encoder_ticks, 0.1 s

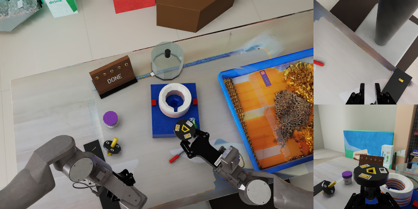R joints -6 65 -56 -119 24 -29 -31, 356 -120 149, 85 52 0, 52 -85 0, 20. L joints -98 46 117 -114 -25 -1 -61, 249 80 110, -33 -32 -89, -60 79 -6, 20. Camera 160 26 985, 34 -11 -93, -31 -95 0
1984,2782,1406,699,2326,1721,1691,20,937,2577,3384,754,1768,2036,1357,20

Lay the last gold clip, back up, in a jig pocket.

1952,2726,1436,696,2291,1764,1640,0,925,2575,3414,707,1865,2030,1357,21
